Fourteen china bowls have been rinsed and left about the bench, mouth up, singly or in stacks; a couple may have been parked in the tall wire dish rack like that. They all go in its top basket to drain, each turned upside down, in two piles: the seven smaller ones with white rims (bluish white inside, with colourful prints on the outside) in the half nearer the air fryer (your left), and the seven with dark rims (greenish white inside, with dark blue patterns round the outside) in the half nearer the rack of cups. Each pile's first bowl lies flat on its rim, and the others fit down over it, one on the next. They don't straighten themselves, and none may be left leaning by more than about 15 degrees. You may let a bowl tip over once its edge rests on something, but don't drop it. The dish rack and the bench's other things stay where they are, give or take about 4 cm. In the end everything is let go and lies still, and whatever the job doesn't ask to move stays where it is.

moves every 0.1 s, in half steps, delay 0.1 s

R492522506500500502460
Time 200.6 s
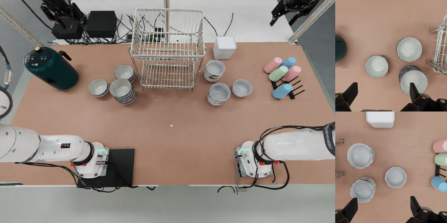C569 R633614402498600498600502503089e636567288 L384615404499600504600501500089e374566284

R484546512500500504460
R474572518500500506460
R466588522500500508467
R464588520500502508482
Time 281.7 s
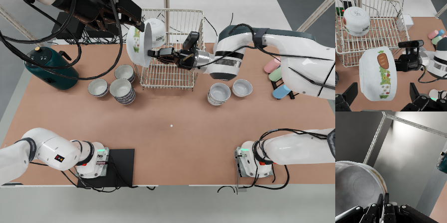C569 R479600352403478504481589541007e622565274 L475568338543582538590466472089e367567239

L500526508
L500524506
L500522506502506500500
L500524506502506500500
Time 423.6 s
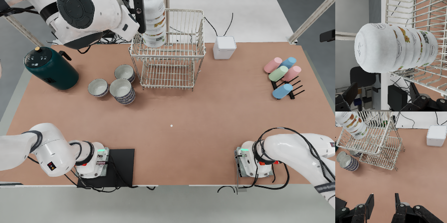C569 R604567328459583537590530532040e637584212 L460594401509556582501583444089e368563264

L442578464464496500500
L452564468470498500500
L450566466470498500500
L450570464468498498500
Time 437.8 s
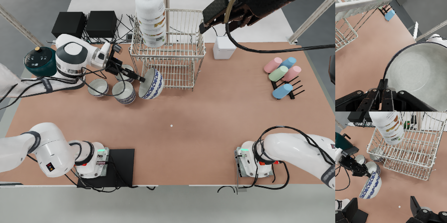C569 R529566335459584536589529534089e622572232 L469642348586548481527427437004e357564264

R500508514 L582432520492484472496
R500508508 L570444520494486478496
R500506502 L574444522494488476496
R502502498 L580438528494486474496
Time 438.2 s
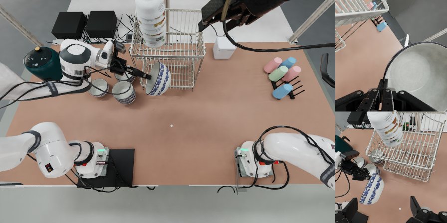C569 R529566337459583537590530532089e621572232 L478635347592536484521421443004e358564264

R504500494 L590432532494484472496
R504498494 L578446532496488478496
R504500494 L584448534496488480496
R504500496 L590448538496486478496
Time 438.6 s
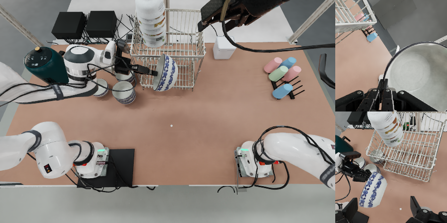C569 R528566337458583537590531532089e621572232 L488626347597522488513416448004e359564265

R506500498 L598442540494484474496
R504500500 L586454538496486480496
R504500502 L590454536496488480496
L592450538496486478496
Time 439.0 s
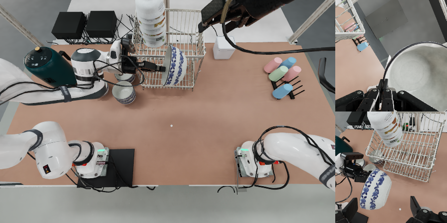C569 R529567337459583538590530532089e621573231 L497620347599511493506413452004e362564267

L600440538494484474496
L588452536496488480496
L588454534496488480496
L584456536496488482496
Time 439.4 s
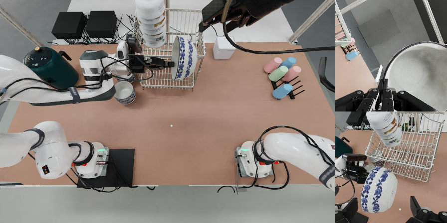C569 R529567337459583538590530532089e621573231 L507612348600498499498410456004e367563269

L582456536498486480496
L578460532498488482496
L566470530500492488496
L560474530500492490496
